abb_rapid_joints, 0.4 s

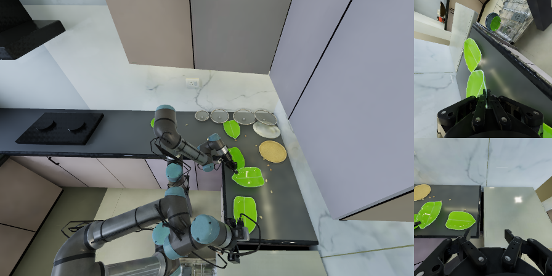R joints -72 -54 -113 -76 82 -165, 376 -239 344, 47 1 -88, 2 -100 0, 88. L joints 99 -88 144 -181 -128 311, 439 223 91, 55 -53 -64, -46 45 -77, 4. Camera 246 -344 1153, -2 64 -77, 100 3 0
T_ROB_R: MoveAbsJ [-71.7,-53.8,-113.0,-76.3,82.0,-164.6], vmax, fine, tool0;
T_ROB_R: g_MoveTo 87.6;
T_ROB_L: MoveAbsJ [98.9,-88.4,143.7,-181.1,-127.5,310.5], vmax, fine, tool0;
T_ROB_L: g_MoveTo 4.2;

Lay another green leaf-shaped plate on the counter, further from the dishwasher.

T_ROB_L: MoveAbsJ [98.5,-88.5,143.7,-180.6,-128.0,310.8], vmax, fine, tool0;
T_ROB_L: g_MoveTo 0.0;
